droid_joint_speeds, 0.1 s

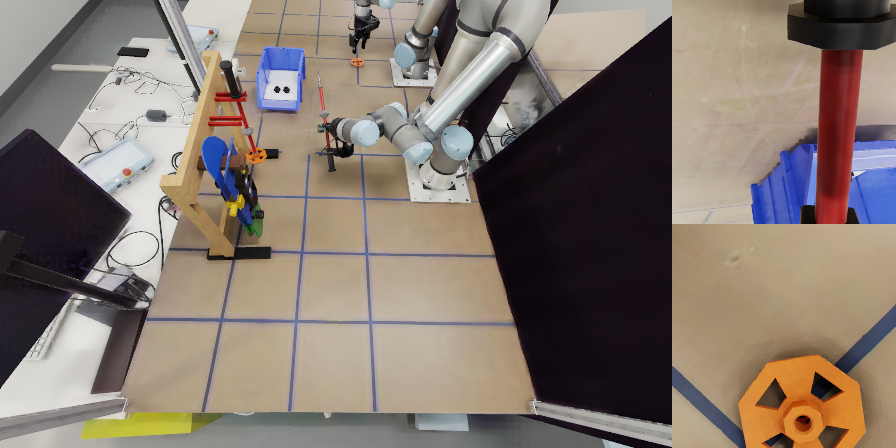R joints 53 -105 144 -128 -90 189, 315 -443 78, 0 0 -100, 71 70 0, 69. L joints -58 -85 -138 -50 35 -70, 476 257 172, 41 -72 -56, 91 35 21, 13. Camera 453 1085 914, -2 -47 -88, -100 -1 3

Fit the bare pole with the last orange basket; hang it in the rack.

[0.00, 0.15, 0.10, -0.25, 0.00, -0.19, 0.00, 0.00, 0.00, 0.00, 0.00, 0.00, 0.00, 1.00]
